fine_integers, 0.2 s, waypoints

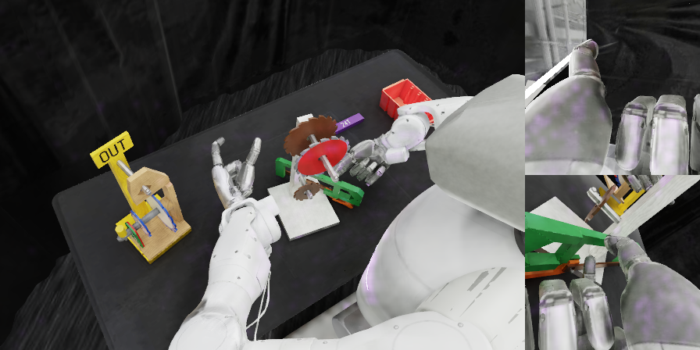R 420 -99 86, 3 100 -7, 0 7 100, 25, tips -44 -78 197, -42 -110 197, -24 -78 98, -3 -82 92, 18 -87 80. L 559 87 209, 48 -86 17, 79 34 -51, 95, tips -59 42 199, -60 154 197, -25 75 101, -5 78 96, 15 81 86. Camera 65 416 960, 44 -35 -83, -61 -80 1
41996,-9896,8641,307,22803,21215,2507,-4414,-7837,19742,-4213,-10996,19744,-2351,-7767,9795,-265,-8156,9157,1757,-8656,8022,55851,8707,20911,3960,14841,-13086,9500,-5850,4189,19860,-6024,15382,19691,-2547,7508,10058,-515,7757,9606,1516,8053,8570

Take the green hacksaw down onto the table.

42054,-8009,8439,283,22806,21240,2762,-4413,-7840,19741,-4212,-10991,19743,-2351,-7767,9795,-265,-8156,9157,1757,-8656,8022,55851,8706,20911,3960,14841,-13086,9500,-5850,4189,19860,-6024,15382,19691,-2547,7508,10058,-516,7758,9605,1516,8053,8570
